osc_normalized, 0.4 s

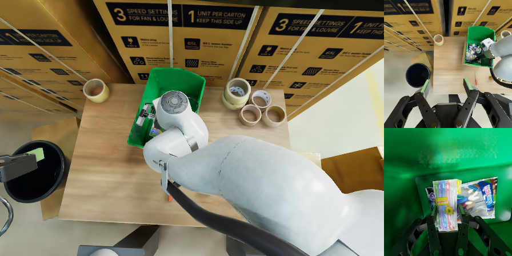R 512 108 32, 4 16 -99, 97 -26 0, 56. L 350 366 400, 49 2 -87, 3 -100 0, 86. Camera 293 -1 796, 31 1 -95, 5 -100 0

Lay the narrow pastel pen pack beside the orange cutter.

[-0.023, 0.011, 0.507, 0.000, 0.000, 0.000, 0.63, 0.000, 0.000, 0.000, 0.000, 0.000, 0.000, -1.00]
